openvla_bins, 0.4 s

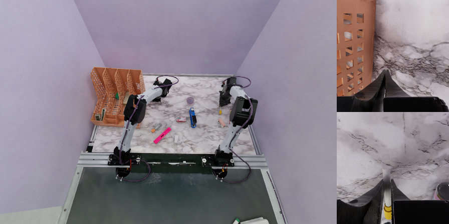R 412 -56 1088, 3 23 97, 99 15 -7, 8. L -134 -93 1082, -49 -1 87, 85 20 48, 0. Camera 939, 2 -50 -86

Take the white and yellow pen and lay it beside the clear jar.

128 130 131 129 127 129 0 126 127 135 129 128 128 0
